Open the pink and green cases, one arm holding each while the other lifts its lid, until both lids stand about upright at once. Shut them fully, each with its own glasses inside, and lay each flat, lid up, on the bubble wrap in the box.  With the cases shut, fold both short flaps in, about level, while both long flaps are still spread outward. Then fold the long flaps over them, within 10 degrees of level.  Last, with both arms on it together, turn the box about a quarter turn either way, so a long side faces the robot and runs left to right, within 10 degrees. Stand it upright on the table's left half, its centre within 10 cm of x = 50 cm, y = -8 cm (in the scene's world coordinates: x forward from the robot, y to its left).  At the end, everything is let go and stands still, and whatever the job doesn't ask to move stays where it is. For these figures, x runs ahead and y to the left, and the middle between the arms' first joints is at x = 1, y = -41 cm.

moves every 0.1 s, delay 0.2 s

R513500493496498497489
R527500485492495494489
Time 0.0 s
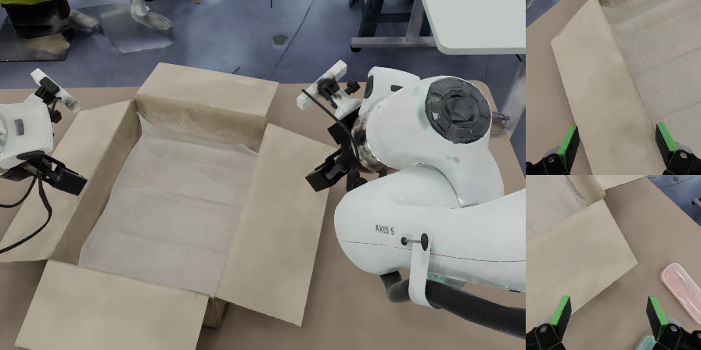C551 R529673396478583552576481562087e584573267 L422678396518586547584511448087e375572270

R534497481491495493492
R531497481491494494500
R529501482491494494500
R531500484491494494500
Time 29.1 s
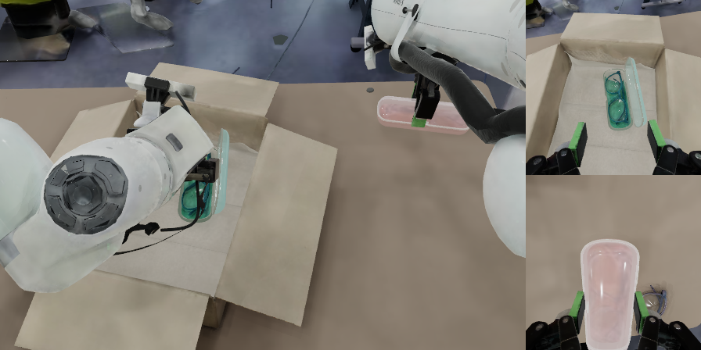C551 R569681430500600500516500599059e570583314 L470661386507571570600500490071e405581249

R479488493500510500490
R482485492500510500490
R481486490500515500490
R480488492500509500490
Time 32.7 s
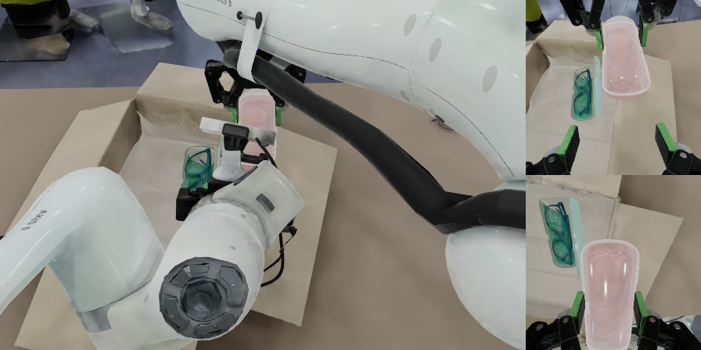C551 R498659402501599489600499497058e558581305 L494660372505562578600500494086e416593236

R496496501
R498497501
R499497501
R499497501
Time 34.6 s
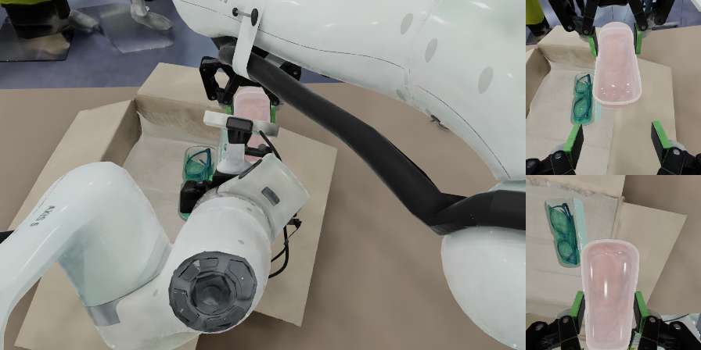C551 R497658402500599489600500495058e557581305 L494658378504561579600500495079e419594238

L503502508
L503502510
L502501510
L503501508
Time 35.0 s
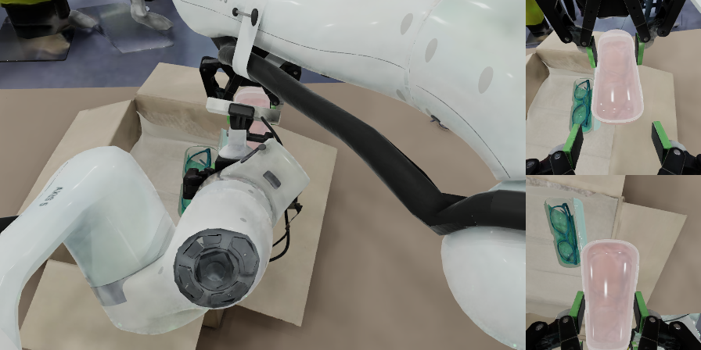C551 R497658402500599489600500495058e557581305 L495658381504561579600500496079e421594241

L502502504
L502502504
L502501505
L502500505499501500460
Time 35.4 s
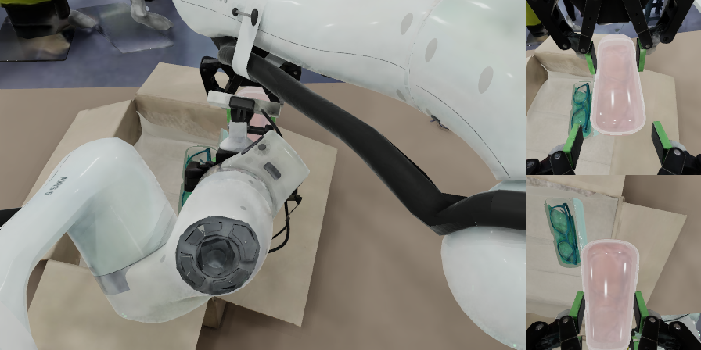C551 R497658402500599489600500495058e557581305 L495659383504561579600500495079e422594244

L502500503499501500460
L502501501500501500460
L501501500500500500460
L500501501500500500460
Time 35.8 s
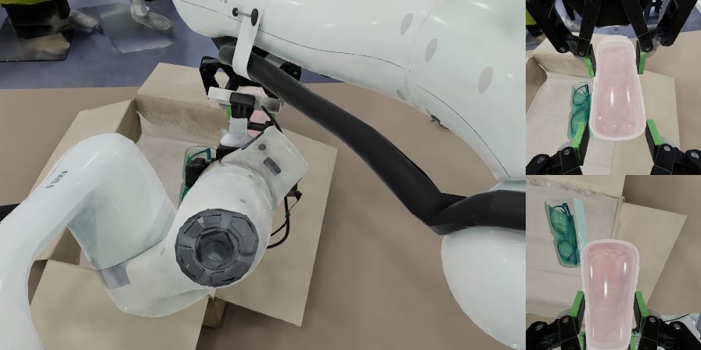C551 R497658402500599489600500495058e557581305 L495659385504561579600500495063e422593245

L500500501500500500460
L500500501500500500460
hold
hold
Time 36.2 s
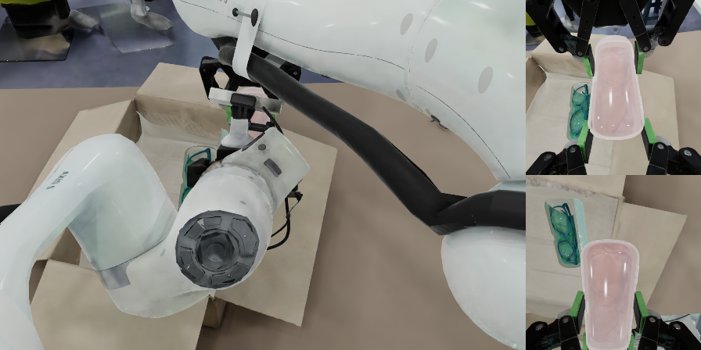C551 R497658402500599489600500495058e558581305 L495659384504561579600500495058e422593245

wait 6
R500498499501501508490 L500501500500500497490
R499495500501502517490 L501502500499499494490
R499494499502503523490 L502502499499499492490
R500495498502503521490 L502502498499500493490
R497497498502502520490 L500504498499499494490
R498496499501503521490 L501503499499499493490
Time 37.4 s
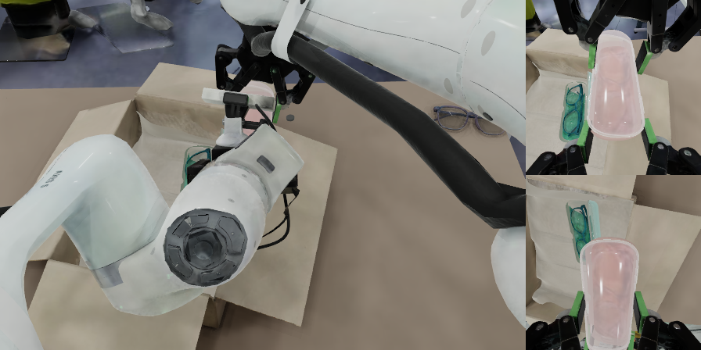C551 R497655402477597491597522492058e565578301 L496659385509561579600492495059e422593246

R500494499501503521490 L502501499499499493490
R499495499502503521490 L502502499499500493490
R499495499502503521490 L501503499499500493490
R499495498502503521490 L502502498499499493490
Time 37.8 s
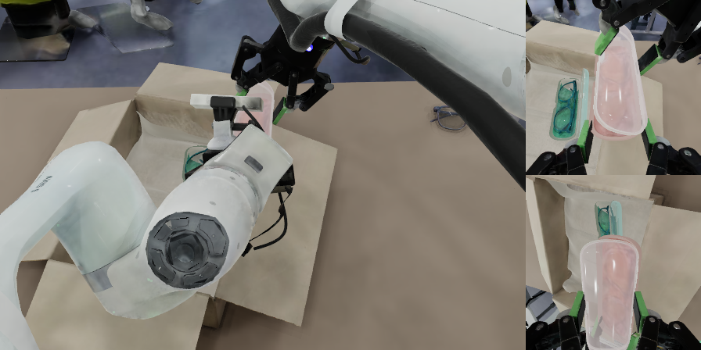C551 R497653403450586493587549490058e573575297 L496660385514560578598482497059e422592246

R500494498502502521490 L503501498500499493490
R500495498501502521490 L503502498500499493490
R500495499501503521490 L503502499500500493490
R500495499502503521490 L503501499500500494490
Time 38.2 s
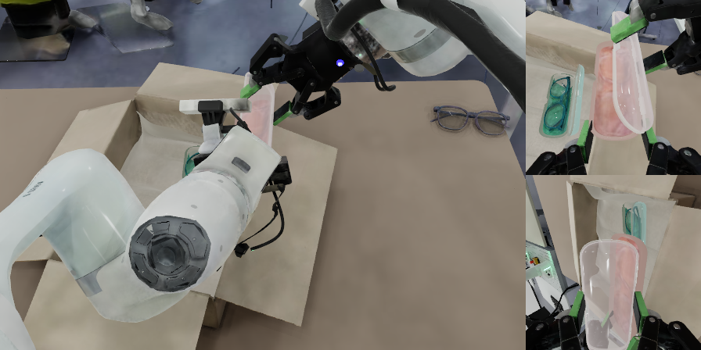C551 R498652403427568497568572489058e579574294 L497661385519559578596472498059e421591247

R501494498502503521490 L504501498499500493490
R501495498501502521490 L505501498499500493490
R501495499501502521490 L505502498499500493490
R500496499501502521490 L504502499499500494490
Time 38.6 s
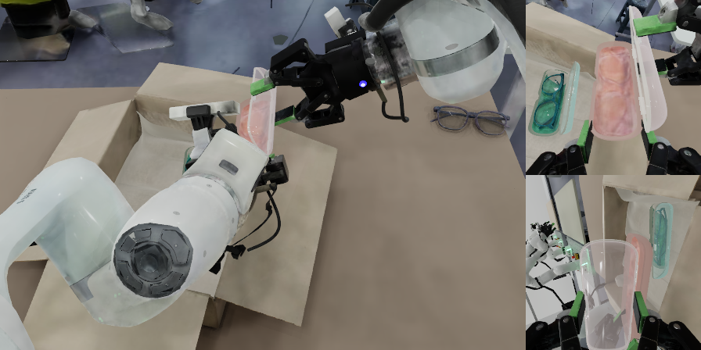C551 R500650403410545501544589489058e581574294 L497661385524557578593462499058e421591248

R499497498500501512490 L504502498500500496490
R497498498500500504490 L503501498
R495496499500500500526 L503499499
R496497499499500501526 L502500498
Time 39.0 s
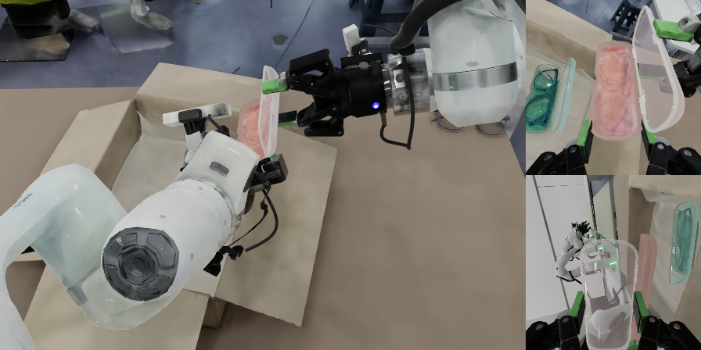C551 R501649403403524503524597489058e580575297 L498662385527556578590456500058e421591249

R496498498499500501526 L503500498
R499501500499501500519 L503499498
R501502502500501499510 L502497499
R501502501
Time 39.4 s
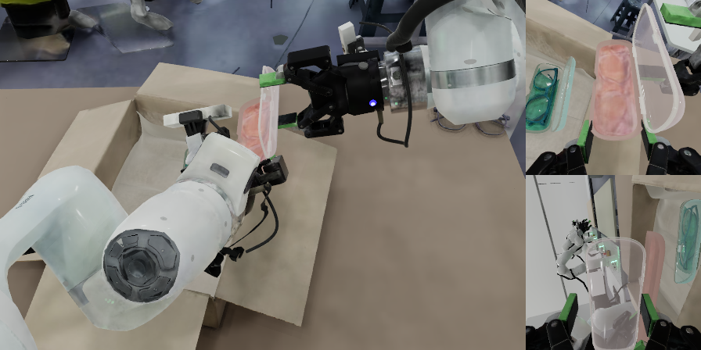C551 R500648402403524502523597489078e580575296 L498662384528556578590456500058e422591249

hold
hold
hold
hold
hold
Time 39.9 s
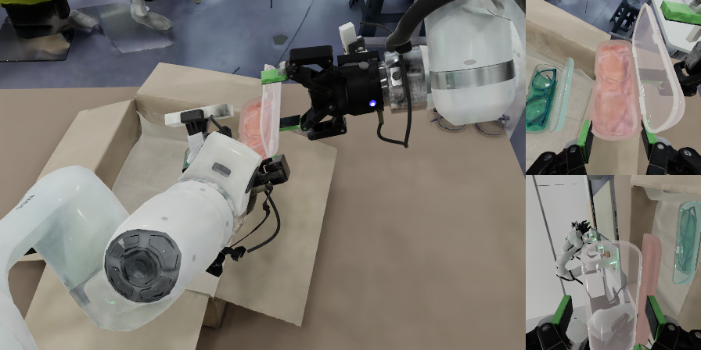C551 R500648402403524503524597489084e580575296 L499662384528556578590456500058e422591248

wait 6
R514494499
R528488498 L500501500
R526488498
R525494500493502496474 L499500501500501506490
R525501503487503491474 L498498501501502511490
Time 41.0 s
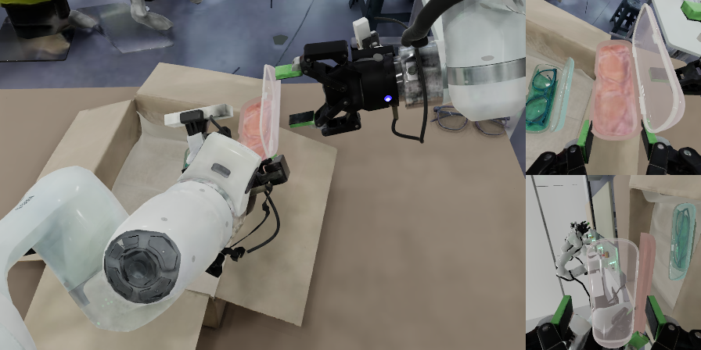C551 R507646403403524503524596489084e582575295 L499662384528556578590456500058e422591248

R521496504492502493477 L499497501500500507490
R523498506492502495487 L499497500500500506490
R524510510489504492500 L497500501501501510490
R521507511492503493500 L498497501501501508490
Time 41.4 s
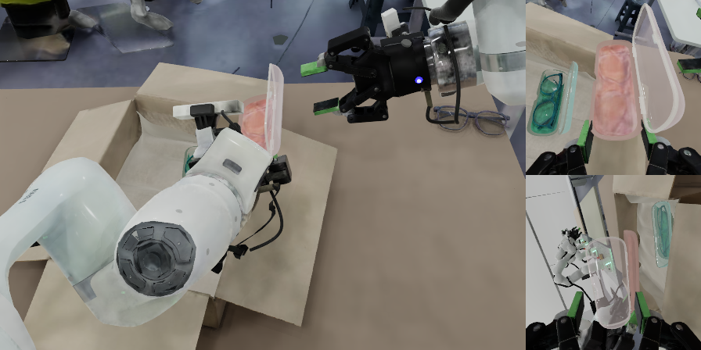C551 R517645404406534503533591474057e585574292 L498661384522559578594467498058e421591247

R521503510492503493500 L499497500501500507490
R525509511489504492500 L496499501501501509490
R522507511492503493500 L498498501501500507490
R521505511492503494500 L499497501501500507490
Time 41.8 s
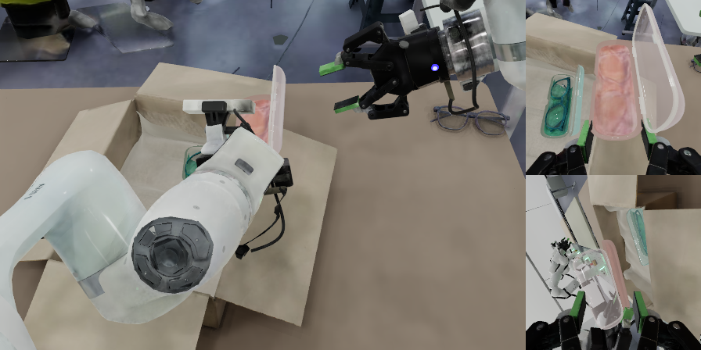C551 R526648409411545504540583462057e584575294 L497661384517560578597477497058e422592246

R525508512490506491500 L497498501501501510490
R523506511493504493500 L498497501500501508490
R521505509492504494500 L499497501500500507490
R525509512489506492500 L497498501501501510490
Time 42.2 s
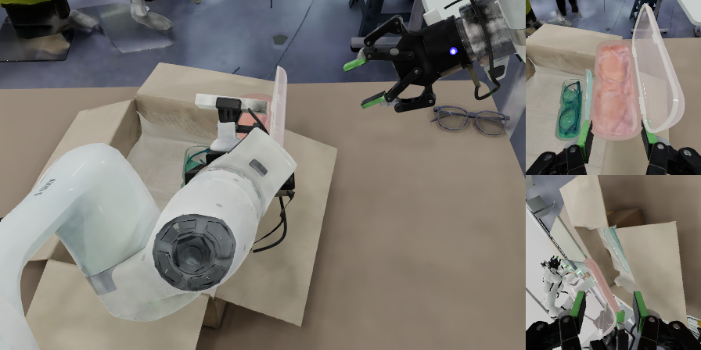C551 R536651414417556504546573449057e582576299 L496660384510561579599489495058e422593245

R523506512493505493500 L499498501501501508490
R521504510493504493500 L500498501
R526508511491507491500 L499501502
R522507511493505493500 L499501502
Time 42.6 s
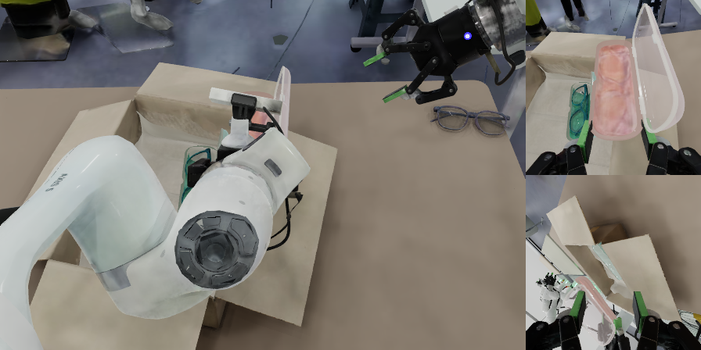C551 R544654419423564503549561438057e580577303 L495659384505561579600500494058e423594244

R520506510493505494500
R526508512491508492500
R523505511494506493500
R520505510494506493500
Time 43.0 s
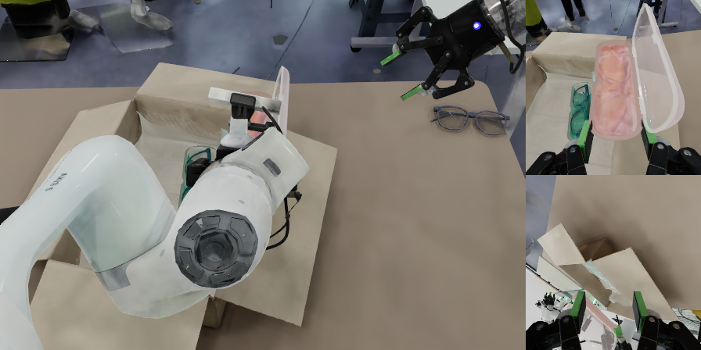C551 R554657424432573502548548427057e578579308 L495659385504561579600500494058e423594245

R525508511492509491500
R523506510494506493500
R521506510494506493500
R526508512493509491500
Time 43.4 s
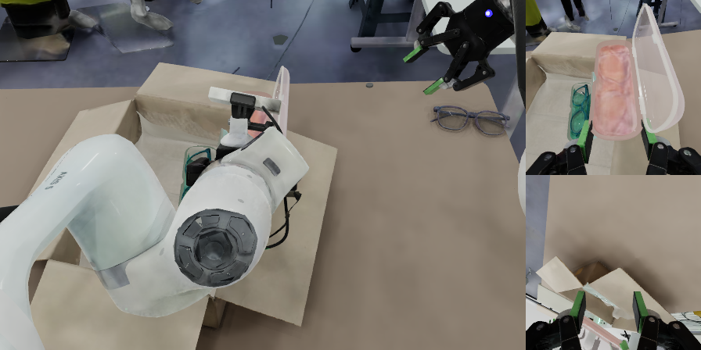C551 R564660429441581503545535418057e576581313 L495659385505561579600500494058e423593245

R522505511495506493500
R521506510495507494500
R526507512494510492500
R522506510496507493500
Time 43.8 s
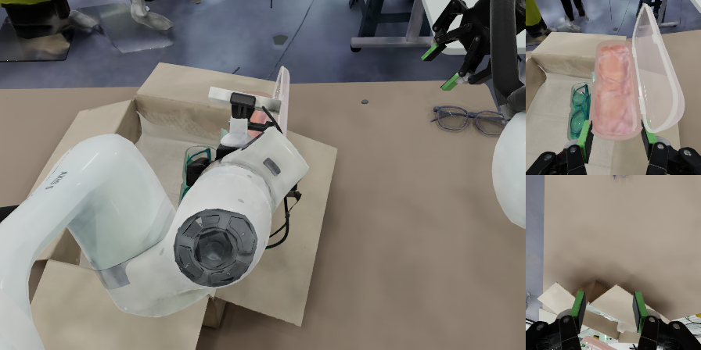C551 R573663434451587502539524411057e574585319 L495659385505561579600500494058e423593245

R519508511495507493500
R525511511494511491500
R521508509496507492500e501508512
R517512509496507493500
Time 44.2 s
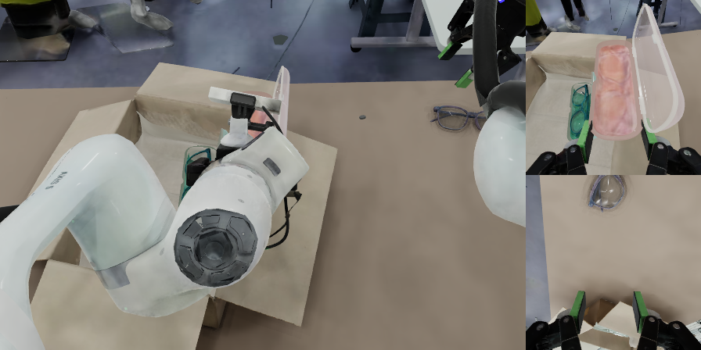C551 R582666439461592502528513405057e572588324 L495659385505561579600500494058e423593245

R521514510496511491500
R526523512495513488500
R521528511496514488500
R516528509497512489500
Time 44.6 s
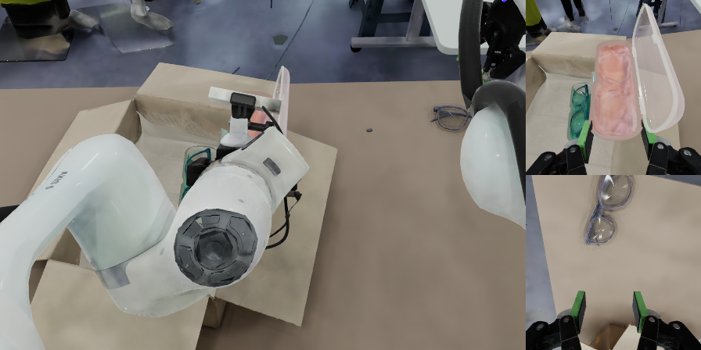C551 R592672443474597501515505401057e571592329 L495659385505561579600500494058e423593245

R513524505498510491500
R510521503498508493500
R505511502499505496500
R504509501499504497500
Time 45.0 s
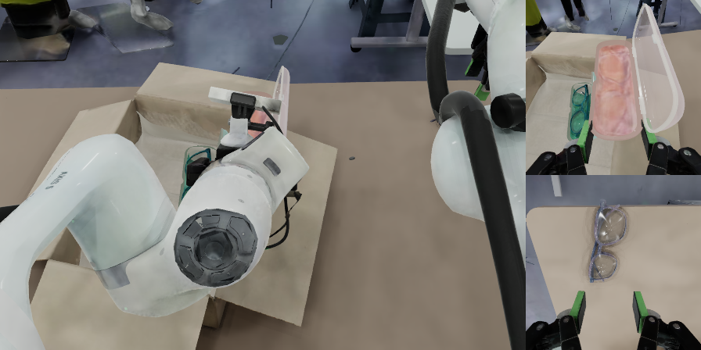C551 R598683447489599500498500400057e567598334 L495659385505561579600500494058e423593245

R505509501499504496500
R506512502499504496500
R503511502500503496500
R503507501500503497500
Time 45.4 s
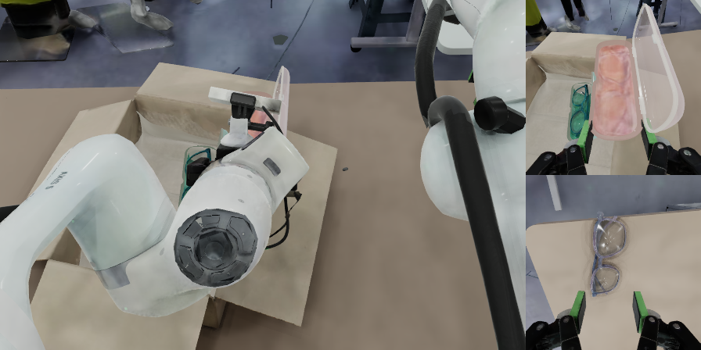C551 R600687448494600500492499400057e565600335 L495659385505561579600500494058e423593245

R503506500500503498500
R503507500499503498500
R504507501500502498500
R503505501500502498500
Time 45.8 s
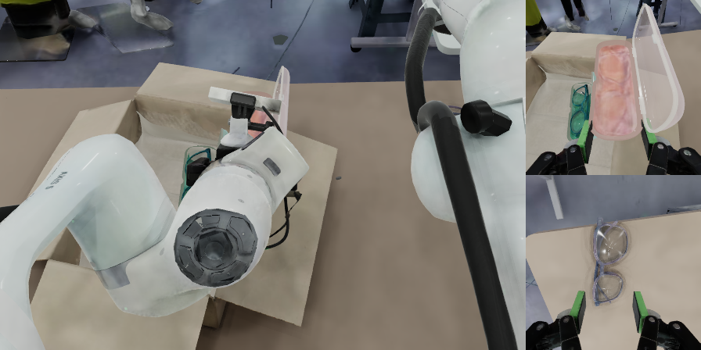C551 R601691448498600500487500401057e563602336 L495659385505561579600500494058e423593245

R501502500
hold
hold
hold
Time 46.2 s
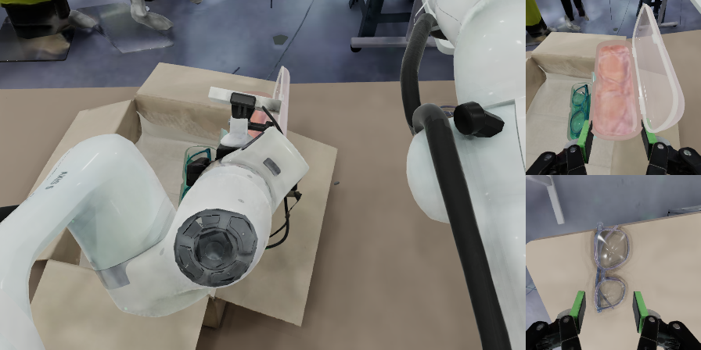C551 R602692449500600500485500401057e563603337 L495659385505561579600500494058e423593245

R504512502
R506521504499502500500
R507525506
R503513505
R499507503
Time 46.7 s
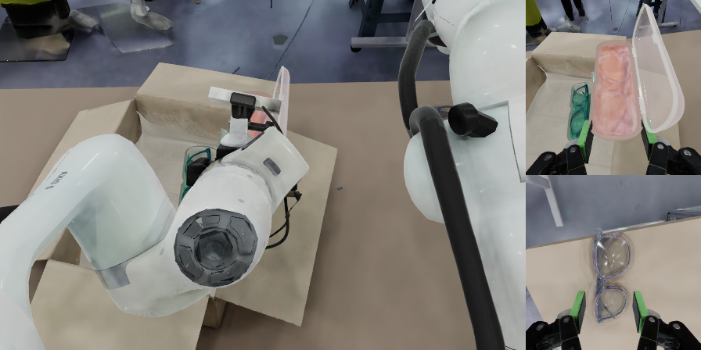C551 R604699449501600499483499401057e563605339 L495659385505561579600500494058e423593245

R498508501
R499513500
R500511501
R500506501
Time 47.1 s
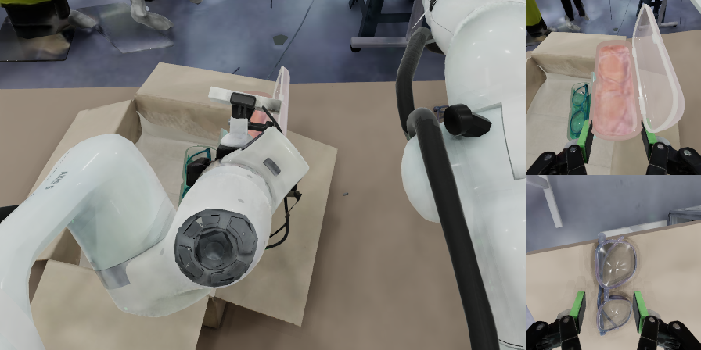C551 R604702450500600499483499401057e563607341 L495659385505561579600500494058e423593245

R500505501
R500507501
R499509501
R499507501
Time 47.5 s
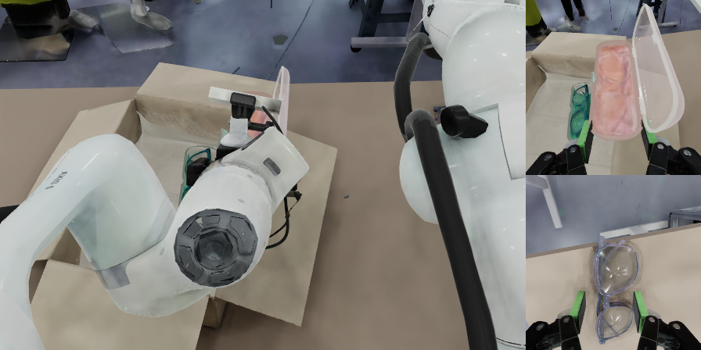C551 R604705450500600499483499401057e563608341 L495659385505561579600500494058e423593245

R500504501
R500502501501501500460
R500501501501501500460
R499501500500500501460
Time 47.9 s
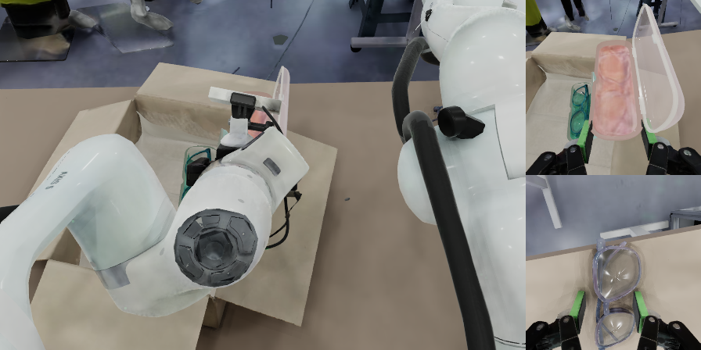C551 R604707450500600499483499401056e562609342 L495659385505561579600500494058e423593245

R498502498499500501460
R499503498499500501465
R499504499500500500469
R499504499500500500469
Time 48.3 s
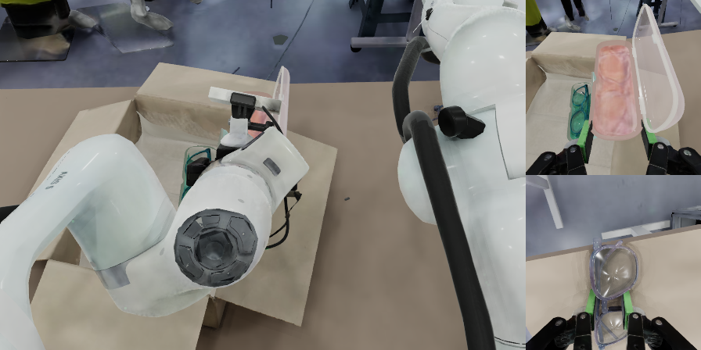C551 R604706450500600500482500402031e562609342 L495659385505561579600500494058e423593245

R499503499500500500469
R499503499
R499503499
R499503499
R499503499
R499503499
R499503499
R499503499
R499503499
R499503499
R499503499
R499503499
R499503499
R499503499
R499503499
R499503499
R499503499
R499503499
R499480499
R499456499
R499436499
R500435498
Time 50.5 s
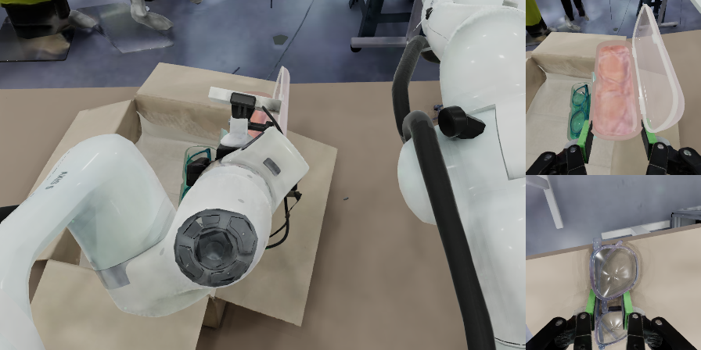C551 R604703450501600500482500402031e562608341 L495659385505561579600500494058e423593245

R490461493499495500490
R478478488499490499490
R471484484499488499490
R483486489500493499490
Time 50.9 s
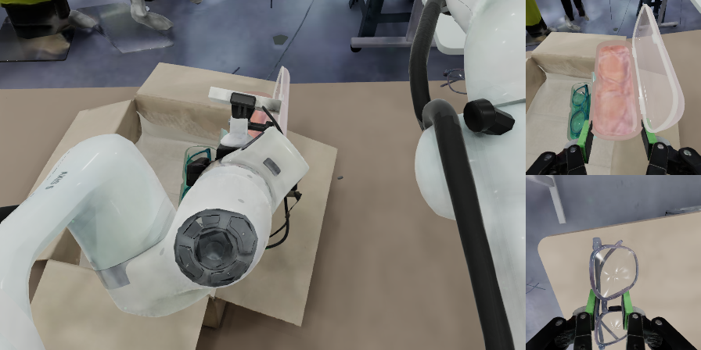C551 R599681448500600499490499401031e564600335 L495659385505561579600500494058e423593245

R486484489500493500490
R482484487499490500490e503483482
R471480483499488500490e502479476
R482484488500492500490
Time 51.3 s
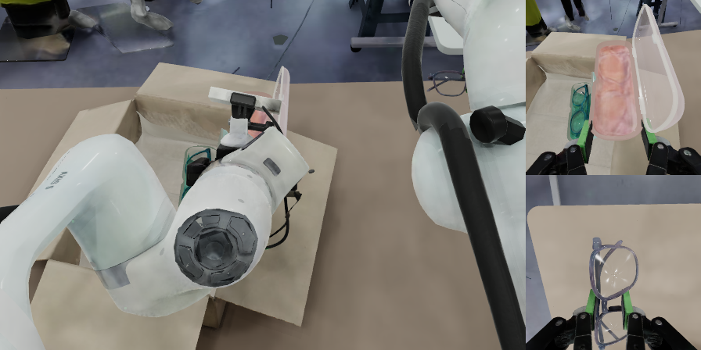C551 R592677443501600498501498400031e562595329 L495659385505561579600500494058e423593245

R486487489500493500490
R482486488500490499490
R471479484500488499490
R483484488500493500490
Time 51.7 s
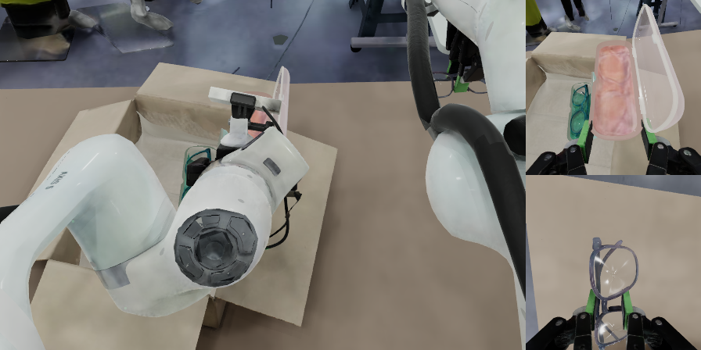C551 R583671438501600498515498401031e563589322 L495659385505561579600500494058e423593245

R488487489499493500490
R483486488499490500490
R470479484499488500490
R482484488500493500490
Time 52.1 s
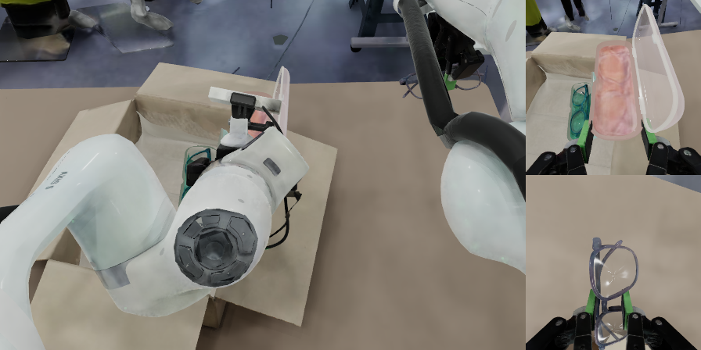C551 R575665433502600497529497404031e564585315 L495659385505561579600500494058e423593245

R488487489500493500490
R482486488499490500490
R471479484499488500490
R484484489500493499490
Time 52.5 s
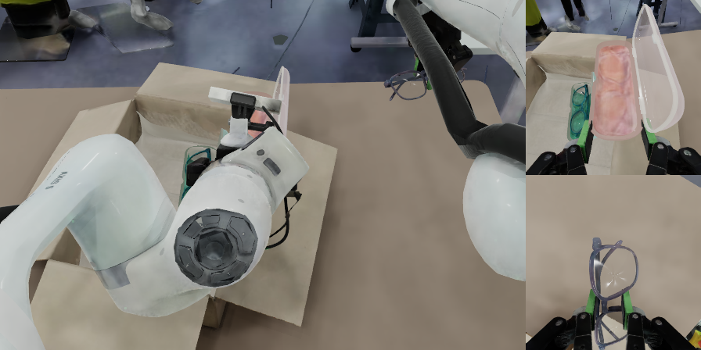C551 R566660427502600496542496409031e566581310 L495659385505561579600500494058e423593245

R487486491500493500490
R481485488499490500490
R472479484499488500490
R484484489500493499490
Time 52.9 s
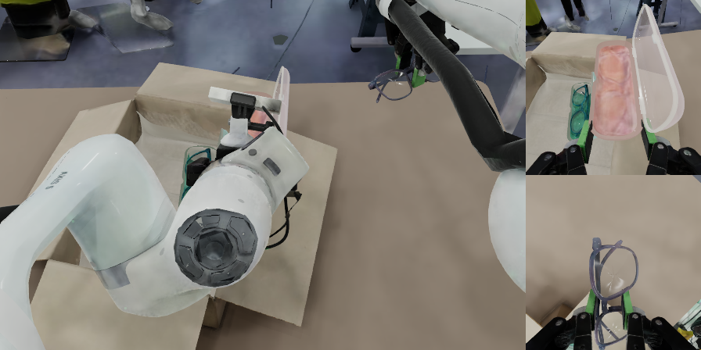C551 R557654422502600496554495416031e568579305 L495659385505561579600500494058e423593245

R487486490500493500490
R482485488499490500490
R472479483499488500490
R484485490500493500490
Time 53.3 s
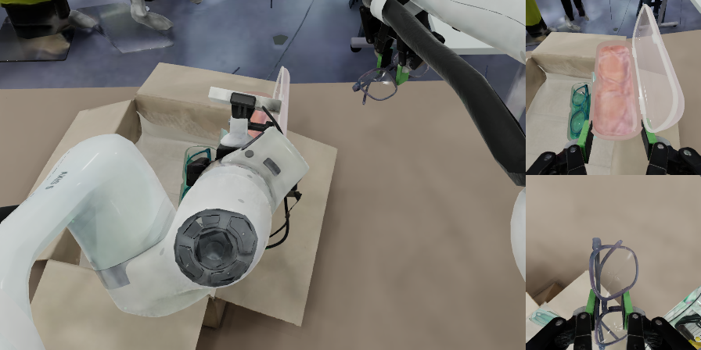C551 R548648416503600495566494425031e570577302 L495659385505561579600500494058e423593245

R487486491500493500490
R482485488499490500490
R472479484499488500490
R484484490499493500490
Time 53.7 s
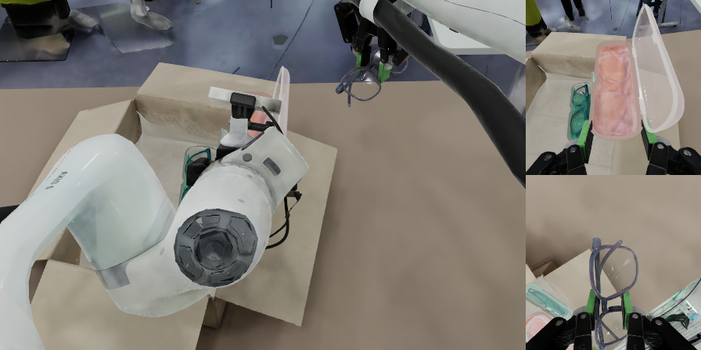C551 R539642411504600494576494435031e571577300 L495659385505561579600500494058e423593245

R486488493499493500490
R478488492499489501490
R469485490499488501490
R470488494499488500490
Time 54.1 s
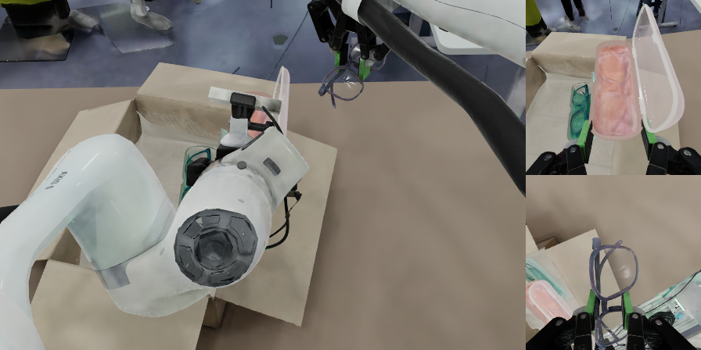C551 R530637406504600493584493447031e570576299 L495659385505561579600500494058e423593245

R471491497499487500490
R472492498499489500490
R471493499499488501490
R471494502498487501490
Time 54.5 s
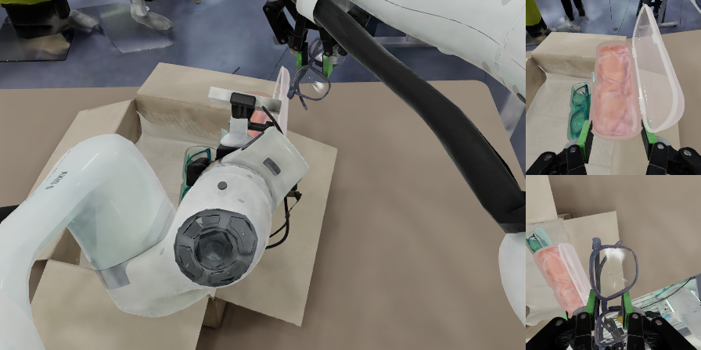C551 R517634402505600493593492464031e564578300 L495659385505561579600500494058e423593245

R473496502498489501490
R470497503499488500490
R469496502499487501490
R473495501499489501490
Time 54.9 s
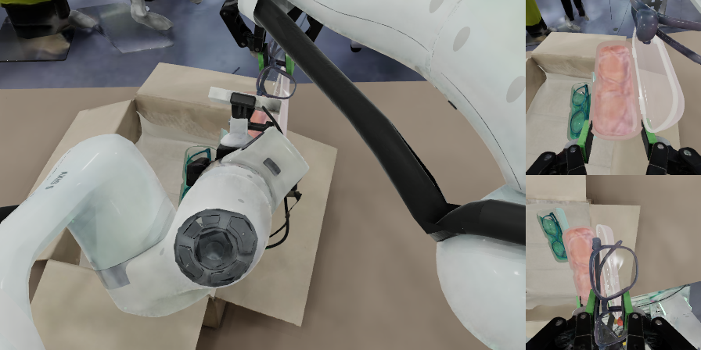C551 R504633402506599492598493482031e556581304 L495659385505561579600500494058e423593245

R479504502499495500490
R484510502
R491517499e503499501
R498518499e508495497
